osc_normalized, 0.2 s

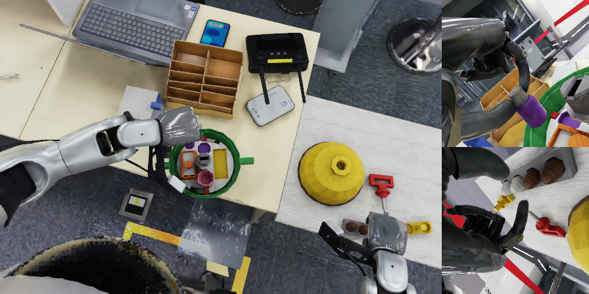R 303 -438 72, 1 -21 -98, 100 4 0, 35, tips 68 126 82, 21 161 114, 8 114 53, -11 115 52, -33 111 53. L 405 67 147, 33 -5 -94, -25 96 -14, 16, tips 43 -115 88, 16 -135 113, -6 -101 57, -21 -103 55, -45 -99 55. Camera 157 -85 1002, 28 7 -96, 26 -97 0

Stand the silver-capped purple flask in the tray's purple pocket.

[0.000, 0.000, 0.000, 0.000, 0.000, 0.000, 0.12, 0.000, 0.000, 0.000, 0.000, 0.000, 0.000, 0.000, 0.000, 0.000, 0.000, 0.000, 0.000, 0.000, 0.000, 0.000, 0.026, -0.128, -0.001, 0.000, -0.007, -0.089, 1.00, 0.000, 0.000, 0.000, 0.000, 0.000, 0.000, 0.000, 0.000, 0.000, 0.000, 0.000, 0.000, 0.000, 0.000, 0.000]
